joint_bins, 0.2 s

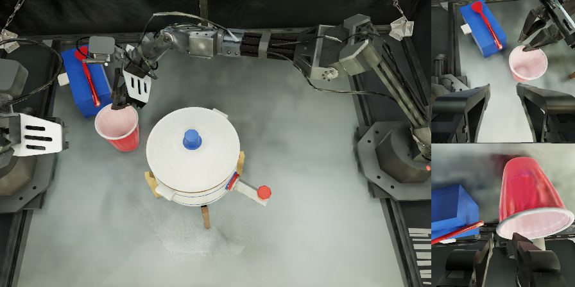R joints -17 45 -38 29 46 -36, 122 206 124, -17 69 -70, -98 -14 10, 22. L joints -42 -25 33 36 105 -119, -6 280 236, 64 -10 -76, -14 -99 2, 31. Camera -317 -14 778, 44 -1 -90, -3 -100 0

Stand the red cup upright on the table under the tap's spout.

128 129 131 130 125 125 102 128 128 128 128 128 128 152
